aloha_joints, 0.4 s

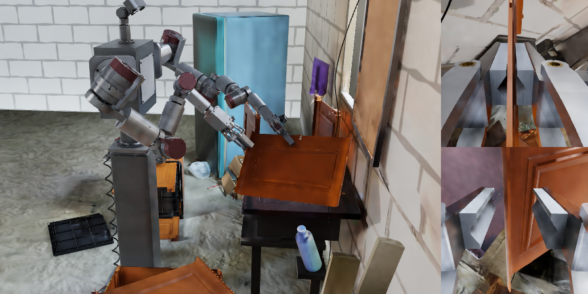R joints 140 -107 -114 -97 -20 109 -13, 443 -98 245, 73 5 -68, 52 -69 51, 33. L joints 22 97 -19 -41 -41 16 -71, 615 -124 272, 53 -76 -37, -39 -61 69, 5. Camera 510 -1777 851, -10 93 -34, 99 10 0
[0.385, 1.697, -0.327, -0.710, -0.711, 0.274, -1.239, 0.06, 2.443, -1.862, -1.986, -1.700, -0.356, 1.894, -0.224, 0.40]

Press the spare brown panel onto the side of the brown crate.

[0.299, 1.488, -0.208, -0.896, -0.945, 0.326, -0.982, 0.00, 2.408, -1.763, -1.956, -2.006, -0.289, 2.129, -0.210, 1.00]
